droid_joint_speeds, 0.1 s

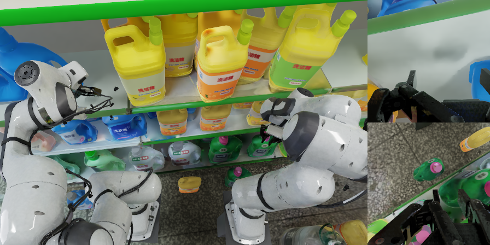R joints 5 -8 -30 -157 -1 137 -5, 308 -370 101, -18 16 -97, 36 93 8, 32. L joints 1 -54 30 -152 14 128 19, 355 444 399, 47 -1 -88, 4 100 0, 87. Camera -183 47 1138, 49 1 -87, 3 -100 1

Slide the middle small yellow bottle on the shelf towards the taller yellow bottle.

[-0.03, -0.24, 0.42, -0.28, -0.89, 0.00, 0.70, 0.64, 0.00, 0.00, 0.00, 0.00, 0.00, 0.00, 0.00, 0.00]
